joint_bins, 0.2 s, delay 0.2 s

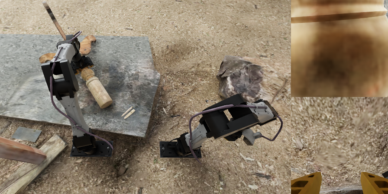R joints -73 94 62 -65 0 54, 76 -466 71, -3 13 -99, -80 59 10, 45. L joints 13 127 107 -57 -1 -20, 473 347 78, 23 7 -97, 55 -84 6, 73. Camera -157 -47 838, 49 0 -87, 1 -100 0

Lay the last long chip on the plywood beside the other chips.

109 154 155 125 128 128 124 132 128 131 122 138 157 85
